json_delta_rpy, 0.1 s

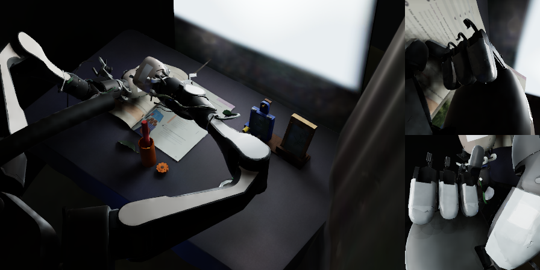R 458 160 176, 10 23 -97, -14 -96 -25, 42, tips 21 102 75, 23 35 83, 9 71 10, 26 66 -2, 39 65 -17. L 516 352 14, 12 18 -98, 91 -41 4, 0, tips 37 -75 71, 36 -46 75, 25 -66 19, 40 -65 2, 52 -63 -12. Camera -208 -462 1119, 51 36 -79, 58 -82 0

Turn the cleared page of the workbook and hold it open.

{"right": {"position": {"x": 0.9, "y": 2.8, "z": 1.5}, "rotation": {"roll": -0.5, "pitch": -0.4, "yaw": 0.2}, "grip": 0.41}}
